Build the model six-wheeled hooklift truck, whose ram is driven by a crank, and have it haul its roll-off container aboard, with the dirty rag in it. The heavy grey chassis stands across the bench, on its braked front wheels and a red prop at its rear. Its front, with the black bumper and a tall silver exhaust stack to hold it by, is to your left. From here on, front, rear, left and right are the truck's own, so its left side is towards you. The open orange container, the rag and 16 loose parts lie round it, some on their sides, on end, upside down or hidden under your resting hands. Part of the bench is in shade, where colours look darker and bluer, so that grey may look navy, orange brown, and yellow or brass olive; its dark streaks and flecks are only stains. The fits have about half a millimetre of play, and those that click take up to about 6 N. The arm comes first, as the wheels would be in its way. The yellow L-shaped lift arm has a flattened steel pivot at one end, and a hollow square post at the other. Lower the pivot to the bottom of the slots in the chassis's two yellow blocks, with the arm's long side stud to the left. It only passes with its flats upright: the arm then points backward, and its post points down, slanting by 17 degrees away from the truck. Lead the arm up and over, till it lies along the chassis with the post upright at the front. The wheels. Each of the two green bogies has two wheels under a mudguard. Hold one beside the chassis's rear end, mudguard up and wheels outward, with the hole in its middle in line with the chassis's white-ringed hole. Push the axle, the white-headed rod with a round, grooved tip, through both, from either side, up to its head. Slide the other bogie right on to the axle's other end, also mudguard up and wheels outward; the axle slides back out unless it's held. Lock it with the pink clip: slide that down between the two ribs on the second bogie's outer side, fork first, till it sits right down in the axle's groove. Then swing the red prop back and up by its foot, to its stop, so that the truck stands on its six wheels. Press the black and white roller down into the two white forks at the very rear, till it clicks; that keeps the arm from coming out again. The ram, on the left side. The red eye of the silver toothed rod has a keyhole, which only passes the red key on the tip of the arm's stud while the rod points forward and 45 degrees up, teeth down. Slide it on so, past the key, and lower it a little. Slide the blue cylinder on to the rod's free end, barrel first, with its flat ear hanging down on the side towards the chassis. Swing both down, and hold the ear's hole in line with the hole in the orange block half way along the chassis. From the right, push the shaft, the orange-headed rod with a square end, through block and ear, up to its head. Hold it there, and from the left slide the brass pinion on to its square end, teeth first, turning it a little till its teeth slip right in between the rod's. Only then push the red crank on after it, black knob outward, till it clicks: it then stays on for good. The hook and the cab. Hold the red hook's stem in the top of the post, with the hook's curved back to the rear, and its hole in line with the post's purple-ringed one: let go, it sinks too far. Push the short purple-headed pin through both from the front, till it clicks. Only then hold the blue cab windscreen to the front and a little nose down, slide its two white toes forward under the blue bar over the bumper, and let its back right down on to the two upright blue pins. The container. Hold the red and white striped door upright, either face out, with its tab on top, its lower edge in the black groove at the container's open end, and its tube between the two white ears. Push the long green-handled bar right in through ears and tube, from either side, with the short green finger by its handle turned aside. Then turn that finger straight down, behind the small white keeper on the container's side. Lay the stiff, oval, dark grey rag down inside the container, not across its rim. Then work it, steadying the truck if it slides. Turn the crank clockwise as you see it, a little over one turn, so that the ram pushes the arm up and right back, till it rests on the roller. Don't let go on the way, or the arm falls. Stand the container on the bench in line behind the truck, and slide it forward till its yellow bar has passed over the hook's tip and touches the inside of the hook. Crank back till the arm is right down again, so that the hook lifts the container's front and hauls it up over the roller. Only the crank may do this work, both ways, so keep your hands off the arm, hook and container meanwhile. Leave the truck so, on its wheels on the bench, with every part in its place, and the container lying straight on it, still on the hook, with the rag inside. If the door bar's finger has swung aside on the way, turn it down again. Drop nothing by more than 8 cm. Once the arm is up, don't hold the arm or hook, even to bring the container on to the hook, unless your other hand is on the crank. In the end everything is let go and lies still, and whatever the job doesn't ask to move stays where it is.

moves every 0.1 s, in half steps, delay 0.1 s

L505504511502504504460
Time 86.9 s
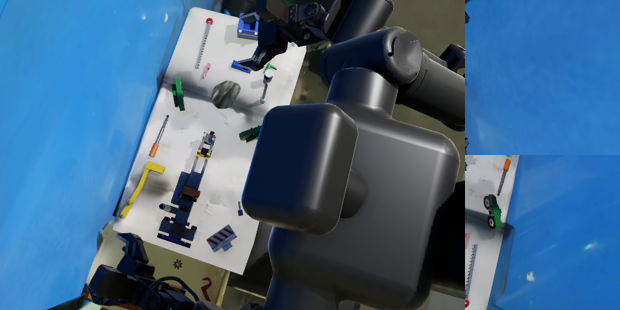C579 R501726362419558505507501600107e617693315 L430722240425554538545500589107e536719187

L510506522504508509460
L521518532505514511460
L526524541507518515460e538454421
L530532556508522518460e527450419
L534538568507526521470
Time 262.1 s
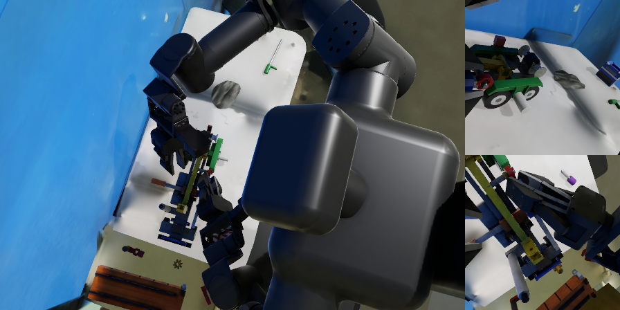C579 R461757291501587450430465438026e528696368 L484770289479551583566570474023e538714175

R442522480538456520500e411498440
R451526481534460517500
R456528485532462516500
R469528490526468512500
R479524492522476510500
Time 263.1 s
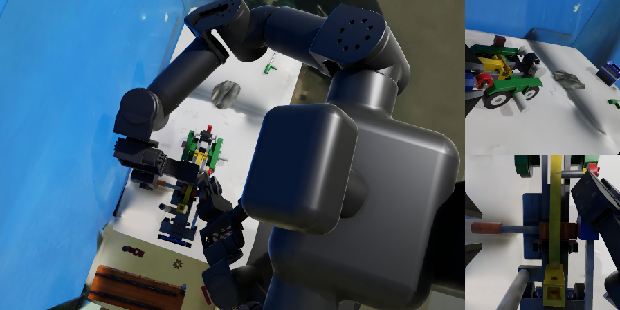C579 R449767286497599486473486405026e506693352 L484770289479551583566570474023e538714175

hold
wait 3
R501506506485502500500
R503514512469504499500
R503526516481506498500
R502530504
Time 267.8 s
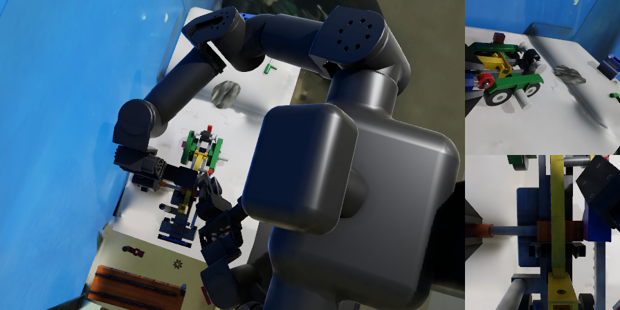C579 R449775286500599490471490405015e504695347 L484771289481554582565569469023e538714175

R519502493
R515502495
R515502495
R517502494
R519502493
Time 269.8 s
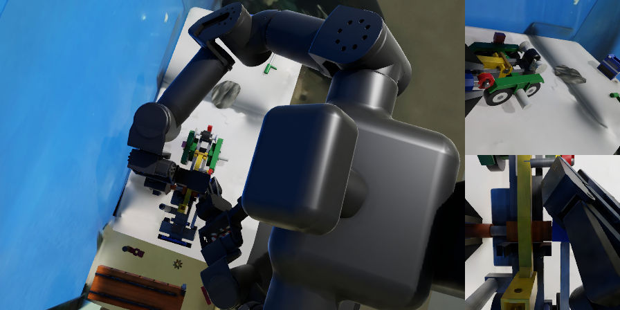C579 R456775283500599490471490405015e507697350 L484771289481554582565569469023e537714175

R522504494
R519504493
R519504493
R522504494
R523504494
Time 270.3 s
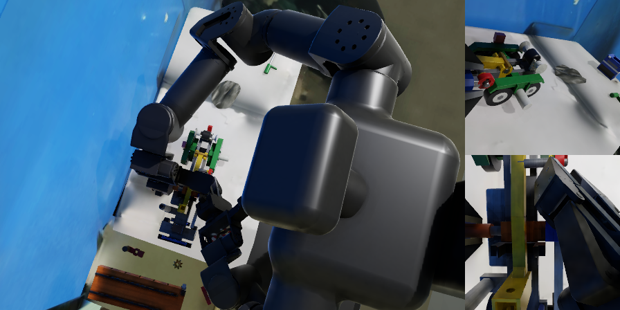C579 R458775283500599490471490405015e509697351 L484771289481554582565569469023e538714175

R522504494
R519504493
R522504494
R523504494
R519504493
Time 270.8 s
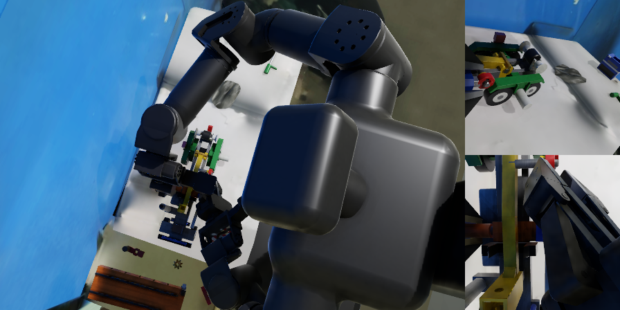C579 R460775282500599490471490405015e509698351 L484771289481554582565569469023e538714175

R514504496
R512504497
R512504497
R512504497
R512504497
R512504497
R512504497
R512504497
R512504497499498498514 L500500500500500500514
R512504497499498498514 L500500500500500500514
R510504498499498498511 L500500500500500500511
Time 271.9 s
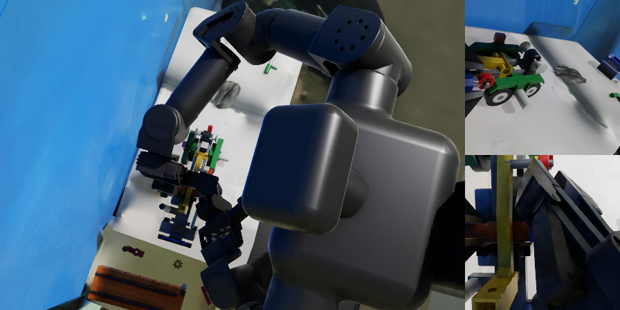C579 R462775282501599490472490405026e510698352 L484770289480554582565570470033e538714175

hold
hold
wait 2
R495490503 L505498497
R487482506501502502500 L509492496
R490466507 L524474491
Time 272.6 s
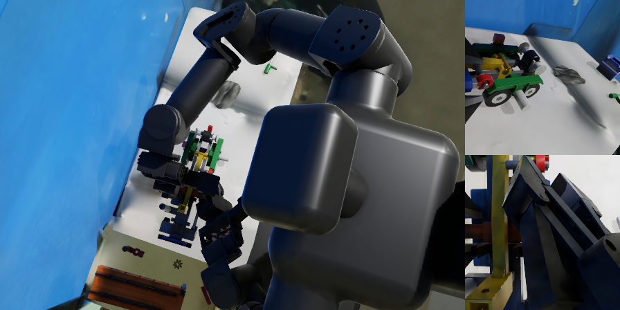C579 R461774282501599489472490405027e511697353 L485769289481554582565569470034e539712174

R494454507 L537460485
R501454513487504500500 L531458477500496496500
R510460517476508500500 L517462470502490490500
R522458514467518495500 L500456452502484486500
R534452498459524492500 L490448436503482483500
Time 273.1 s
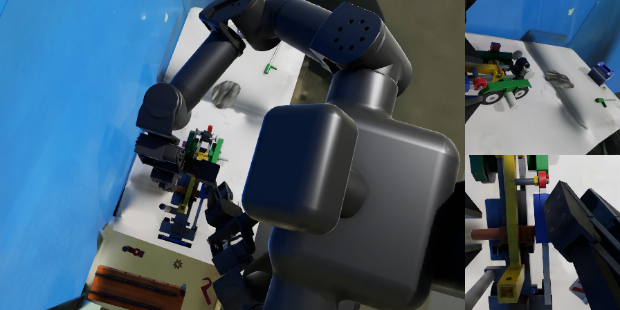C579 R465761284501595469463472412027e518696361 L490757280478554581573564477034e547703166

R535456475457532487500 L477444421507478481500
R538460454454538482500 L471442412508476479500
R536468435457540478500 L464444408506476480500
R533476428460542476500 L463444409506476480500e515424451
R530486418461542474500e560552468 L460446408509474481500e518424459
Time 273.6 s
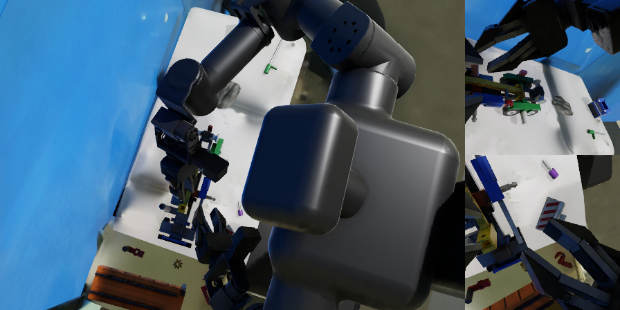C579 R473752269499576435429453448027e533703363 L481741259471552581587548501034e554688156

R527494415463544468500e559556455 L458446409510474482500
R518506410468544464500 L457448407510476482500
R512516411472544462500 L456448408511476482500
R501534411482546460500 L455448406513474485500
R493552413489546457500 L453446407514474487500
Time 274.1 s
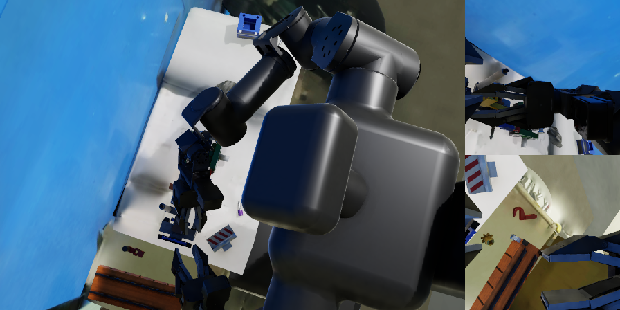C579 R474757247489560421404474494027e542715349 L470727236461546580591531526034e561674153

R479556426504544465500 L458454414514478487500
R470562444518540472500 L461458419515480489500
R469546461520530486500 L467466434514484491500
R475534474522522494500 L473472446511488495500
R481524487519516498500 L481480463507492497500
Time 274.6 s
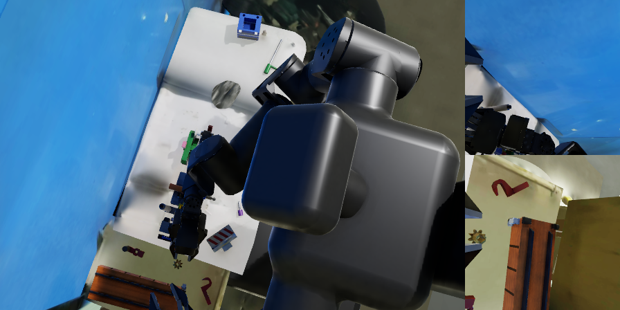C579 R467769237478573435403489521027e541721331 L463717221455540580589518542034e566670156

R485512487512510501500 L487486473505494497500
R490508498506506499500 L493494485
R496502500 L497500495
R496502502
hold
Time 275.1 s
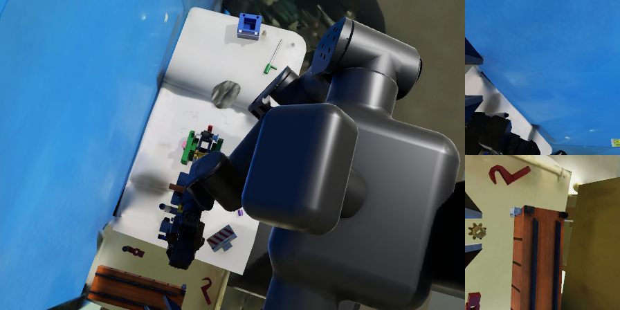C579 R466771235476576440404488524027e538722325 L461716217453538579588516545034e567670156

hold
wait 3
R496508495
R492518488
R492522484501498502500
R495518489
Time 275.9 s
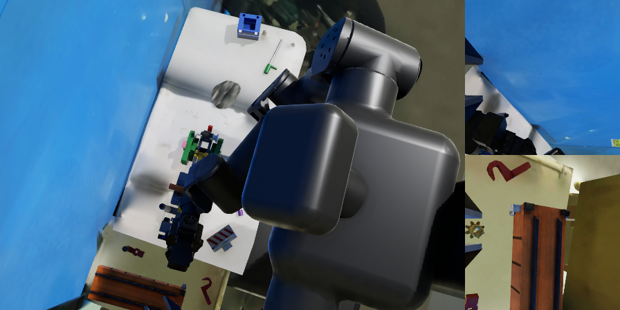C579 R464774233475576440404488524027e537722324 L461716217453538579588516545034e567670156

R497518488
R495518485e479494497
R498514486e477494502
R495510494
R497510493
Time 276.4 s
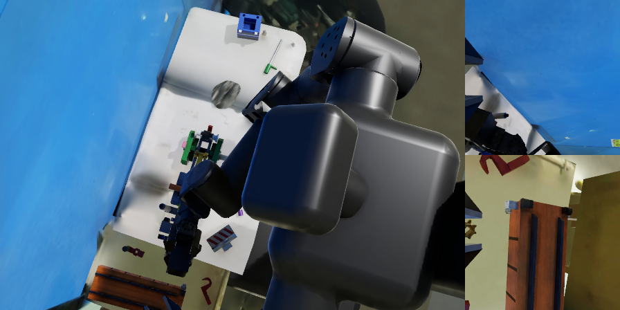C579 R463778230475576440404488524027e534721322 L461716217453538579588516545034e567670156

R498508492
R499506494
R500504496500500500473
R501502497500500500473e490496507
R501500497500500500485e490496507
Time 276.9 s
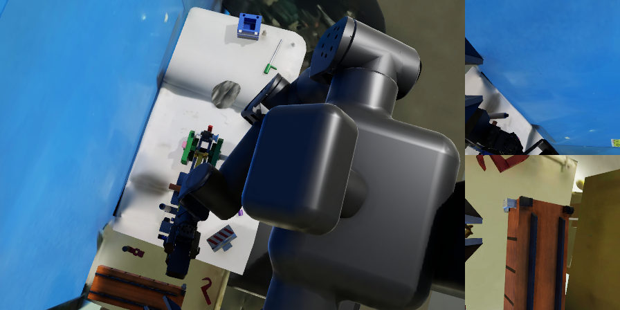C579 R463779229476576440404488524015e533721321 L461716217453538579588516545034e567670156

R499500503501500502486
R501500502500500500486
R502500499500500500486
R502490499
R502480499
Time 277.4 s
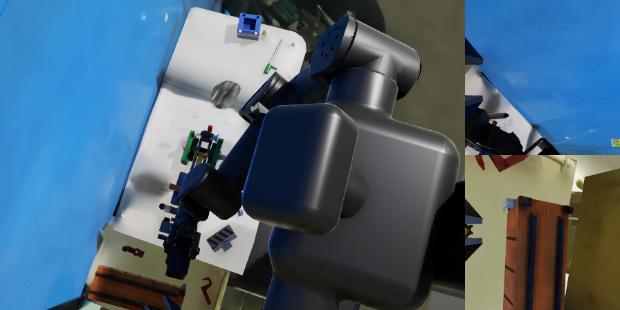C579 R463779229475576440404488524015e532720322 L461716217453538579588516545034e567670156

R500456500
R500436500
R498454496
R498484496e488494508
Re491496509
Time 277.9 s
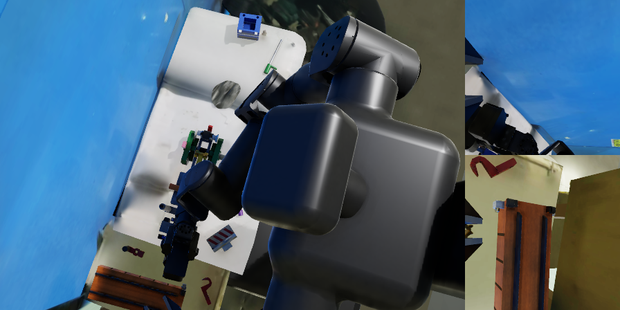C579 R463770229476576440404488524015e531720324 L461716217453538579588516545034e567670156

hold
hold
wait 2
R502480508497494512490 L504502514511494495500
R501462517496490524490 L506504528521488488500
R507450539494484536490 L515508546534482482500
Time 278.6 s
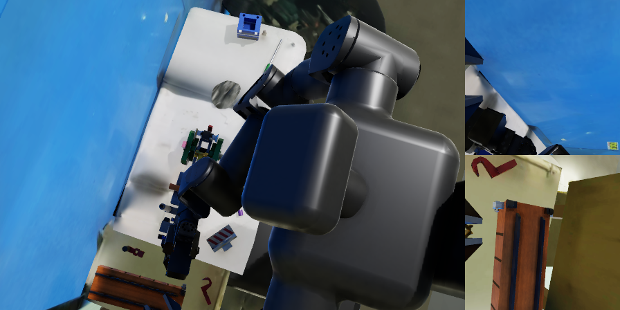C579 R463766231471573438404480521015e532718331 L461716220451535580586509549034e568672158

R514442551491478544490 L520508557543478478500
R520442572492476550490 L524512566550476470500
R524438581490474555490 L527514573553476467500e516516526
R526442589491472557490 L528514575555480461500e508514516
R526446589493472556490 L531518576555484457500
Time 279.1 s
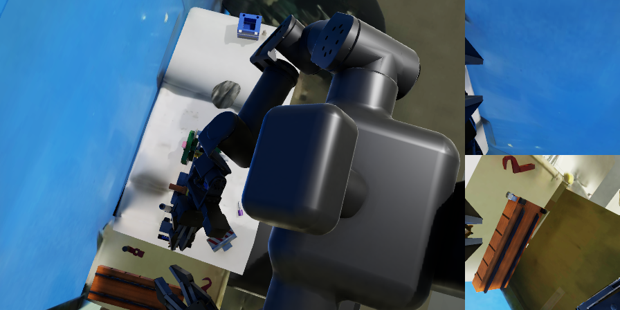C579 R468749248458548423422438504015e542710357 L467719236440514579570462560034e573677165

R525450592493474556490 L528518575552488456500
R523450593491474557490 L526516576552492454500e492524506
R521456598493474556490 L524514575548498451500e478528490
R520456596493476556490 L527514578547504450500
R518460591495478551490 L523514578545510450500
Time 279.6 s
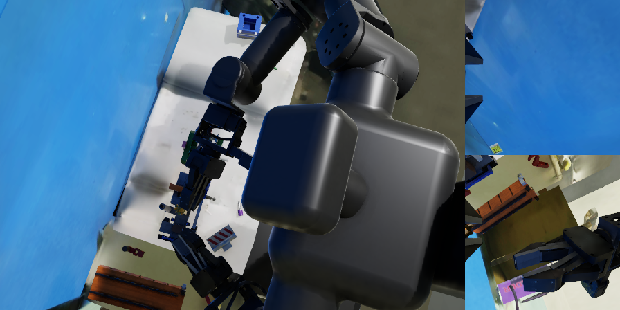C579 R475734271461516409466406498015e549695376 L473723255438504579538414534034e571684168

R516464583495478546490 L520514577544514451500
R511468567496482539490e507480515 L516510572536518455500e449550490
R507474554496486530490e506486508 L511510567534520458500e442552489
R506480537497492521490 L508506556525520469500
R504490527498494514490 L501506546520520476500
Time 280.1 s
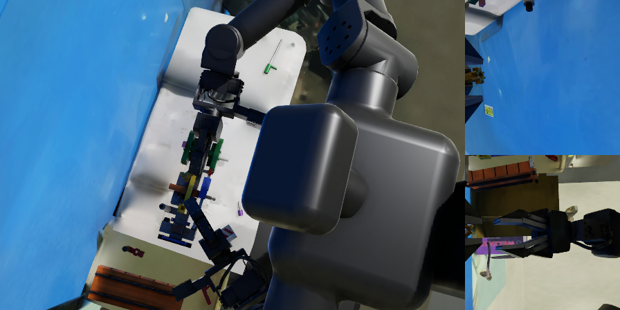C579 R479726286473500404498400500015e550688381 L476725272451499587501400499034e562695168

R501494513499496507490 L497504532514514483500
R496500506 L497504521508510490500
R498502501 L501502511504506494500
L502502504
L503502501
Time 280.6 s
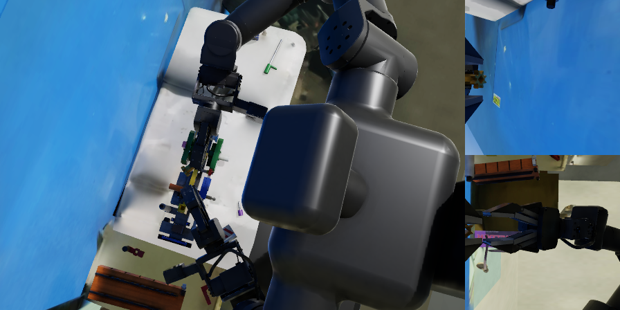C579 R479725288475499403501400501015e550687382 L476726277458496590491401492035e555702170

L503502501
L503502501
L503502501
L503502501
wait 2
L496500520499498503500
L487500539
L483496539
L482496533
L486498522
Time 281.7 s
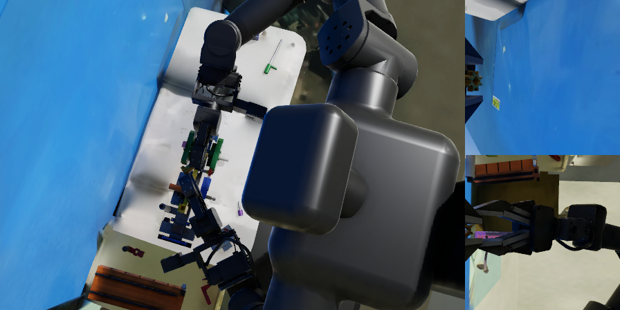C579 R479725288475499403502400501015e550687382 L474726284458497591492401493035e553706173

L490498516
L493500510e486506498
L494500507e485504491
L499500503498500501465
L498500501500500500465
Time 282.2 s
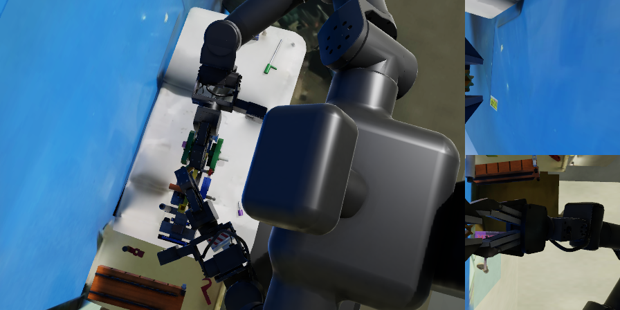C579 R479725288475499403502400500015e550687382 L472725287457496590492401493025e551708175

L498500501500500500476
L498500501500498500476
L500500500500498500476
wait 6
R500498500500500500514
R500498500500500500509
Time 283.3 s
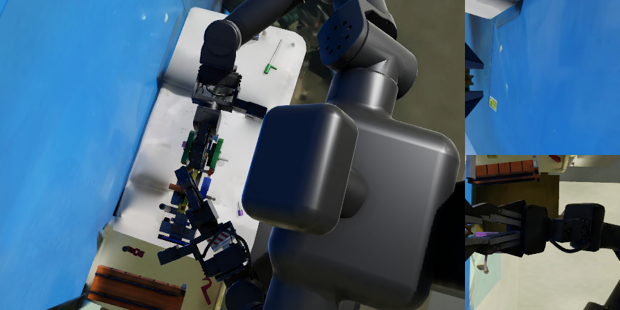C579 R479725288475499403502400500016e550687382 L472726287457496590492401493025e551708175

R500500500500500500506
hold
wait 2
R502504508
R502504514
R507504534
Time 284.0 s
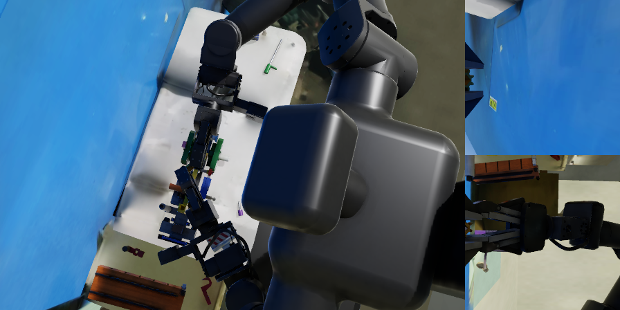C579 R480725289475498403502400501023e551686382 L472726287457496590492401493025e551708174

R511504552
R506508537497510493500 L511492486497504512490e494488477
R500508515489516485500 L523486474492506526490e495476460
R510512502479522474500 L539492465490506540490
R512516501476528467500 L548498460490506551490
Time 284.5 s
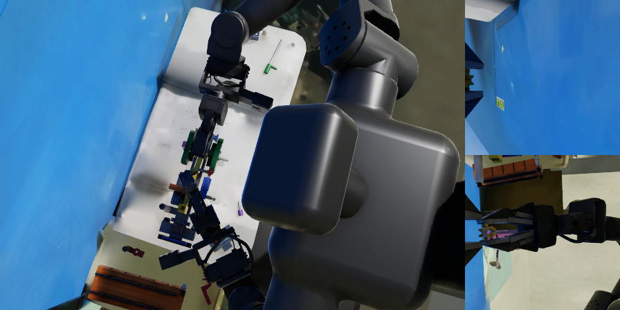C579 R481725296464493407492401511023e556684384 L476723282460492592511401497025e551705170

R521522497474532459500 L551514463489508558490
R523522494475534450500 L551522468490508564490
R528522489478532446500 L548532476487506563490
R527518487479530446500 L547534483486506561490
R527516487480528443500 L541536490485506562490
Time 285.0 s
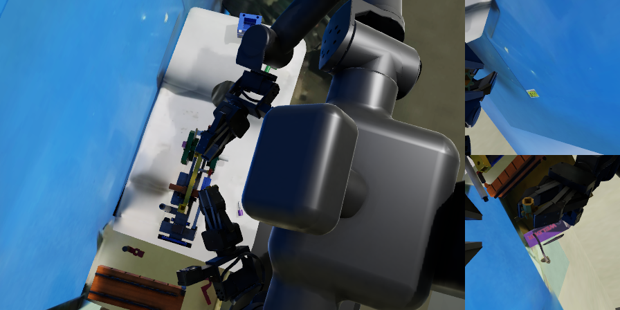C579 R484730295434497425459418540023e567682384 L489728275475482595566425504025e554700166

R528516489480526443500e544478500 L536540497480506562490e516510526
R529514491480524443500e538478500 L523544516469508552490e503512516
R528514494480524443500 L506548528460508543490
R526514495476520443500 L493530532463516510490
R528516494472518445500 L485518534468520479490
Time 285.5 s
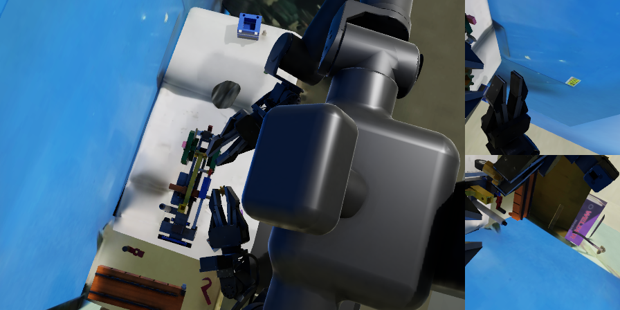C579 R490734294423523440437458565023e575676384 L494740279488504599589457513025e553703169

R529520496469516446500 L480504524479522468490
R531522495465512448500 L477502517487520462490
R532524492461508450500 L480504509495514465490
R530526488458506451500 L485506500500510471490
R525528486462504456500 L491510495503508477490
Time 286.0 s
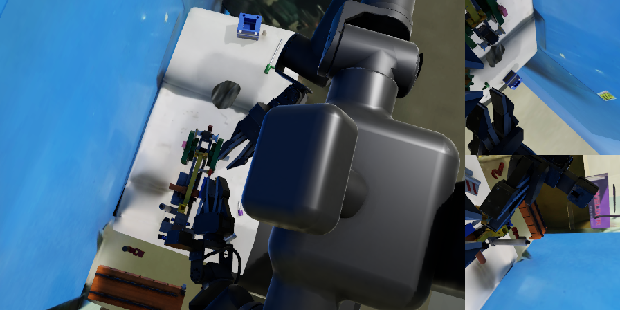C579 R498740291434539436439521576023e577674385 L491742283509515599571430504025e540708168

R521528484466502460500 L493508494504504485490
R514520483472502467500 L497504497501502493490
R510518484477502473500e507516492
R504510489484502483500e507512492
R505510496490502487500
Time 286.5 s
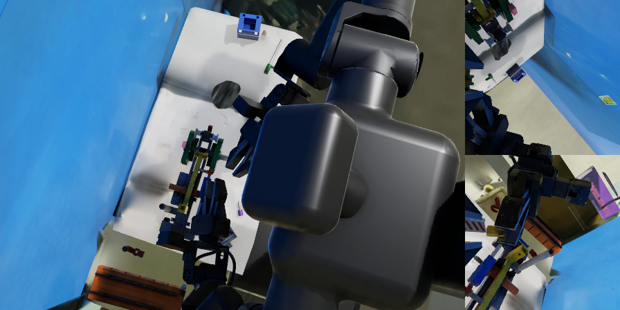C579 R501745287442539429449552569023e577676384 L490743283511513599567426502025e538710169

R504506498497500493500
hold
hold
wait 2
R487506486498502501500
R474514472496502502500
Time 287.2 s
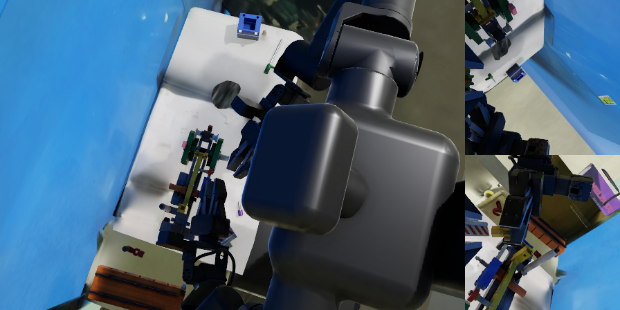C579 R500746286443540428451553569023e577678383 L490743283511513599567426502025e538710169

R473514471
R478514477
R484510485
R489508490
R492506493
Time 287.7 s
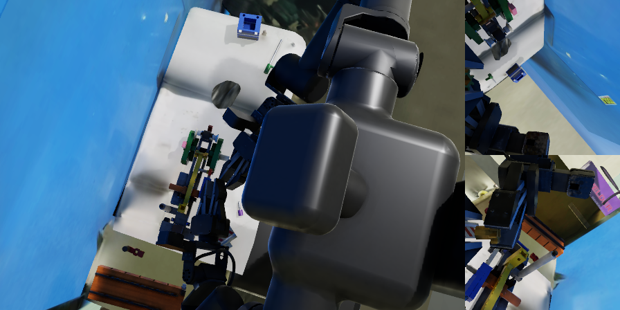C579 R496748280442538428451554568023e576686379 L490743283511513599567426502025e538710168

R494504496
R497504499501500502477
R498504501501500502477
R500502500500500500486
R500500500500500500486
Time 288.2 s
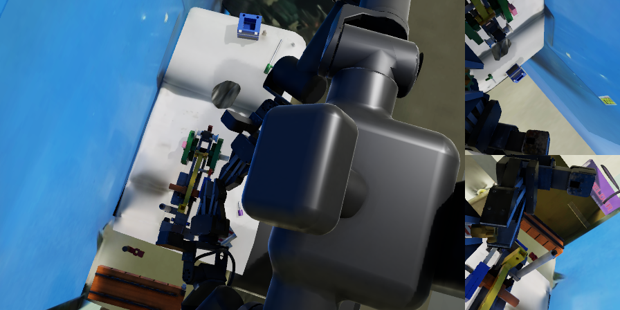C579 R495749280442538428451553569015e575688378 L490743283511513599567426502025e538710168

R500500500500500500486
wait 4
L500500500500500500514
L500500500500500500514
L500500500500500500511
hold
hold
hold
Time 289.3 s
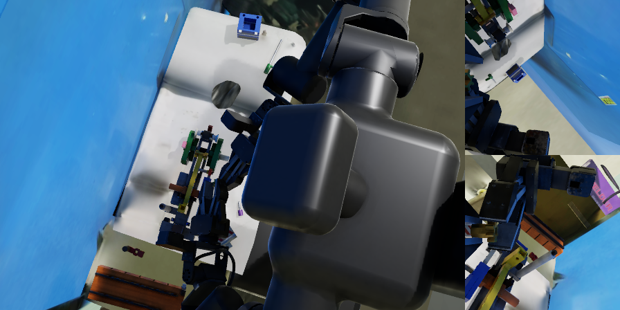C579 R495749280442538428451553569015e575688378 L490743282511513599567426502036e538709167

hold
L499500494
L498498486
L495496465
L494496454
L495500465
L496474462
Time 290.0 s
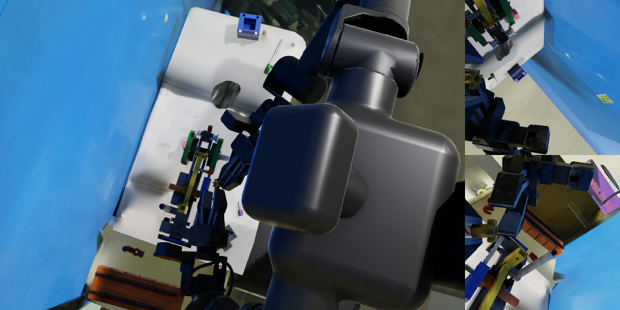C579 R495749280442538428451553569015e575688378 L489742275511513598567426502036e538705164

L493448451
L495468465
L499494487
hold
hold
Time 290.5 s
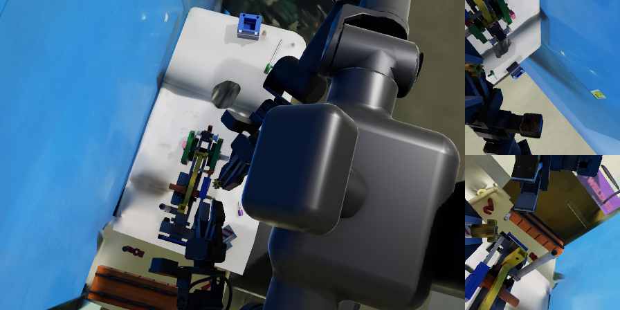C579 R495749280442538428451553569015e575688378 L488735269511513599567426502036e540701160

hold
R504512494498504490490 L490512518504490509490
R506522489498508481490 L481522535508482516490
R513534481497512470490 L476532553503474525493
R517542475494516463490 L467538562497468537500
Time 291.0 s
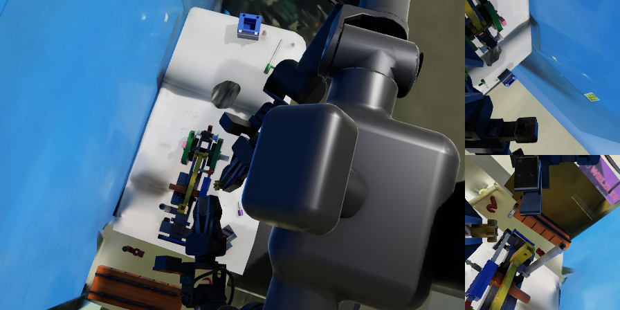C579 R496754278443546432463560571015e575691376 L484740275497513599576436510028e543704165

R520548467489516457490 L469536561488472545500
R523558468486518451490 L468538554477478550500
R512558474484516455490 L467528548468488550500
R505556478482512460490 L469524543460494547500
R493548490486510469490e496532471 L468514537456500547500
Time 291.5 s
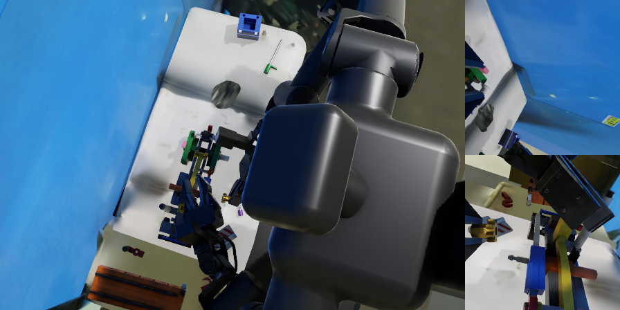C579 R501768271456558431502577563015e574699370 L474750287471530591592483535027e545711175

R486538498486508475490e495526476 L471512533451506542500
R486526502490506483490 L470506531450510539500
R488518503495504489490 L470502531450512539500
R490506502496502495490 L471498529448518535500
R495502503 L477498531448522531500
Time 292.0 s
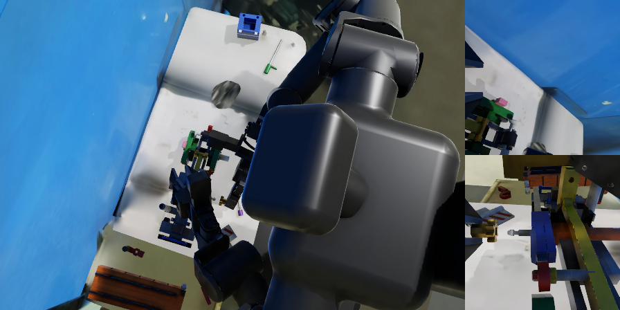C579 R498774270461558428517581556015e572703366 L466756292463561570592531522027e526718182

L474492530450526530500
L478496528446530525500
L475496522446534525500
L473492523448540522500
L473494517449544519500
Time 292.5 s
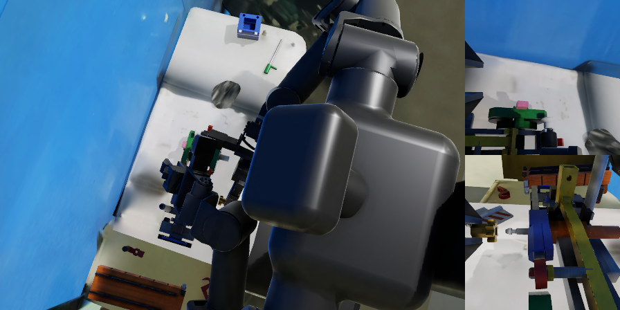C579 R498774271461558428516581556015e572703366 L462757296465583544584548476027e491717196

L469492514451548518500
L474494510454550510500e414442538
L473494508456550505500e434446528
L478498501459550497500
L479496498461552492500
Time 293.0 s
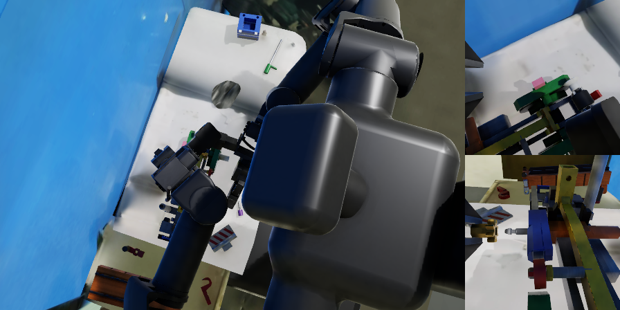C579 R498774271461558428516581556015e572703366 L458757297478596519558529424027e466703207

L484500490463552486500
L484502485466552485500
L491508476471554485500
L497514470474556486500
L503520463478554490500e474456510
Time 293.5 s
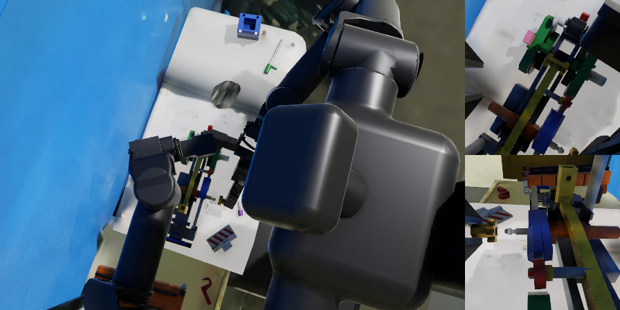C579 R498774271461558428516581556015e572703366 L459759292498600496512496401027e456691210

L507522464484552494500e477460508
L509522467488546499500
L509522472492536502500
L508516479494526501500
L504510485496518500500
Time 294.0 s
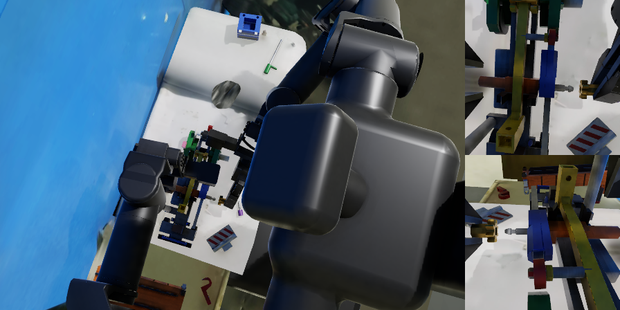C579 R498774271461558428516581556015e572703366 L462764284497599486475486404027e452685211

L499504494498508501500
hold
hold
hold
L498520501504502500500
L496538502509502500500
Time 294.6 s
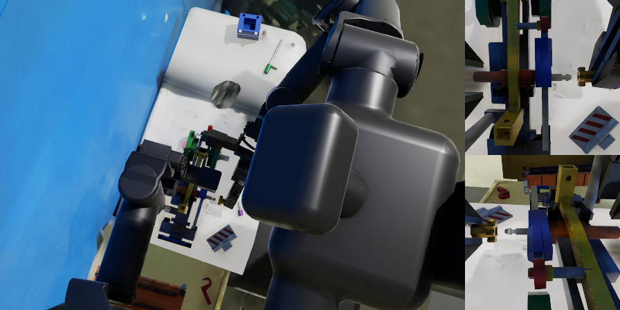C579 R498774271461558428516581556015e572703366 L462766284496599488471487405027e452685210

L499540494
L500534491
L502524495
L503518497
L503512501
